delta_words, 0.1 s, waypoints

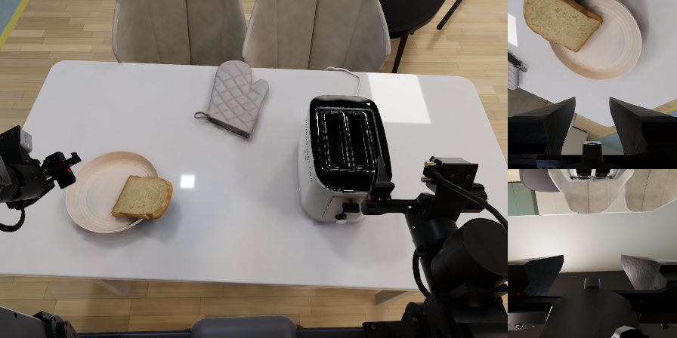R 247 435 266, -3 11 99, -100 -4 -2, 84. L -358 571 303, 3 86 52, -89 26 -38, 42. Camera 791, 2 86 50, 100 -2 0

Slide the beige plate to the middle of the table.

L left 20 down 30 tipnear 4 ccw 2 tipright 5 close 6
